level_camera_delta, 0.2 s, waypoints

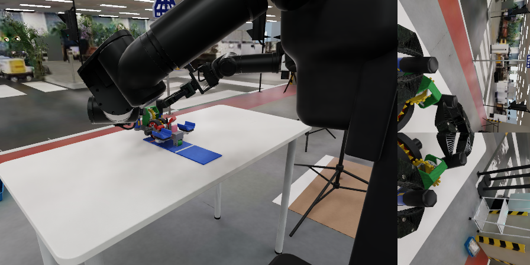R -166 280 1121, -85 52 -4, -4 2 100, 27. L -251 280 1027, -2 28 96, 100 -2 3, 27. Camera 403, 0 34 94, 100 0 0

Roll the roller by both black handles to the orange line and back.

R513501489500500500473 L512499489500500500473
